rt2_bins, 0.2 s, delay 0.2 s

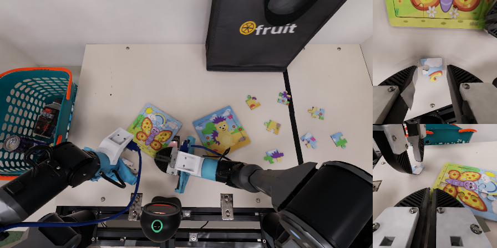R 194 63 21, 20 90 -38, 98 -21 1, 4. L 165 177 24, 3 -2 -100, -47 -88 0, 52. Camera 143 -26 585, 28 1 -96, 1 -100 -1

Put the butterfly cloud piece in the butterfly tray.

0 128 128 128 128 128 128 245 128 128 128 128 127 128 113
